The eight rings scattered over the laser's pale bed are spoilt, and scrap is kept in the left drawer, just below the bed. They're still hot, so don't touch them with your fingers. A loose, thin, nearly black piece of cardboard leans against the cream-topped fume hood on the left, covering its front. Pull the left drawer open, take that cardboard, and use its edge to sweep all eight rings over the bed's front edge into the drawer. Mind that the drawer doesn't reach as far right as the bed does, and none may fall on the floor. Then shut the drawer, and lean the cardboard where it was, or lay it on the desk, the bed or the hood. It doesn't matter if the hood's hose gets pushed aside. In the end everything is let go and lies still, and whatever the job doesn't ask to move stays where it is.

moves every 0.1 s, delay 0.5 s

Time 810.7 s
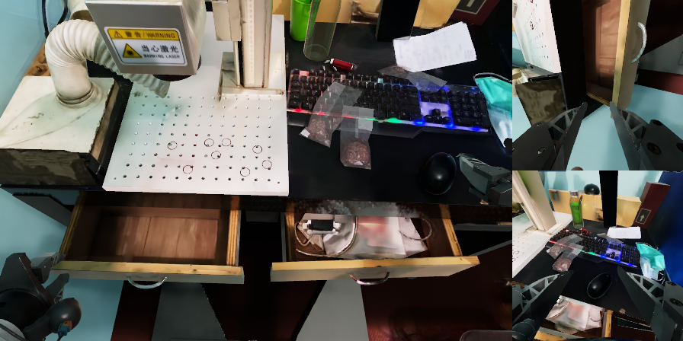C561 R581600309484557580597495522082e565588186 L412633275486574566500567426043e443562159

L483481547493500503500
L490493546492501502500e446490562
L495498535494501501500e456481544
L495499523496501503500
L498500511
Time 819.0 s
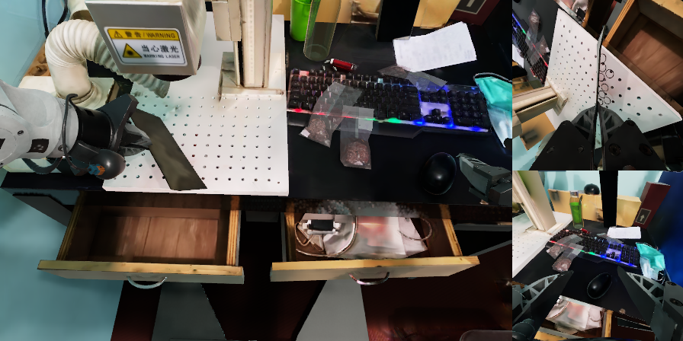C561 R581600309484557580597495522082e565588186 L450617321537583541435555448003e390563224

L503500492495484502498
L505501486495485501498e500499509
L506501481495485502498e496493509
L503501475495488503498
L504501470496491501498
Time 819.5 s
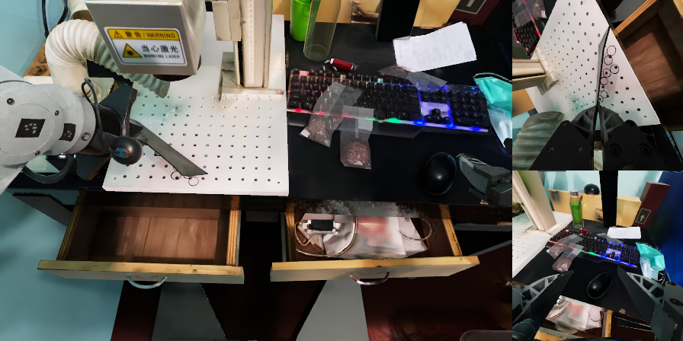C561 R581600309484557580597495522082e565588186 L448616322519588544454547425003e393567227

L502502468497494500498e486482492
L500504467498496501498e483476490
L496505468498498502498
L497505471
L497504476
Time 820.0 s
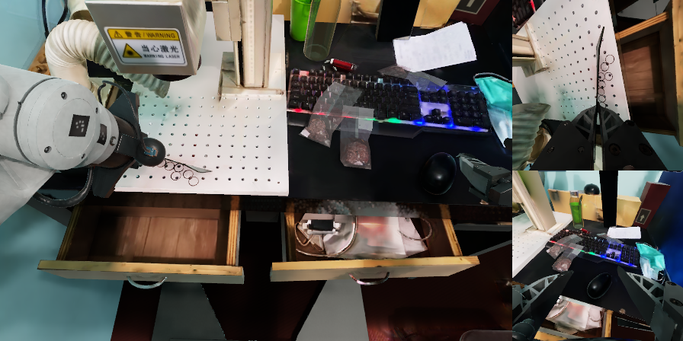C561 R581600309484557580597495522082e565588186 L449615314504591541476541412003e393566230

L498498486
L499492495
L500485504501499500499e495488508
L501481512505499499499e494487508
L500488508504501500499
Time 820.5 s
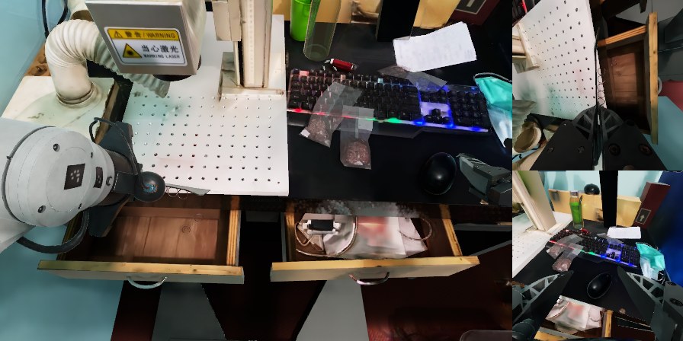C561 R581600309484557580597495522082e565588186 L449615301502591541481540410003e387558225

L499497503
L499501501
L499503500
L500500500
L500500500
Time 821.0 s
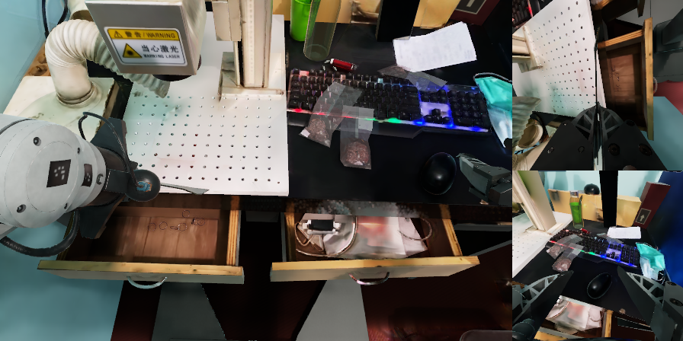C561 R581600309484557580597495522082e565588186 L449611301502591541482541410003e385554225

hold
hold
hold
hold
hold
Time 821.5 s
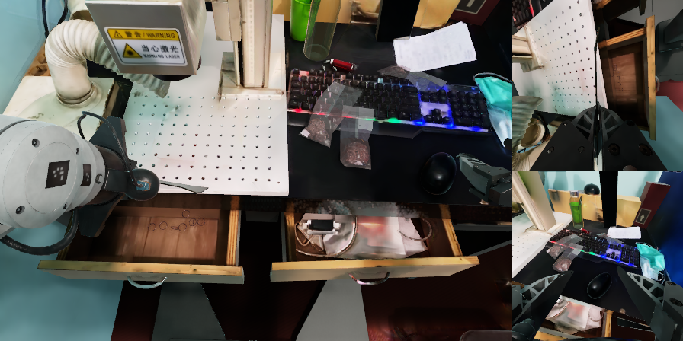C561 R581600309484557580597495522082e565588186 L449611301502591542482541411003e385554225

hold
L502501507504499499499
L504502513509497499499
L507507523516494497499
L511510532522493496499
L510515528518494496499
L510517525515495496499e529542481
L506516518508496498499e527535484
L504518509501497498499
L501510508
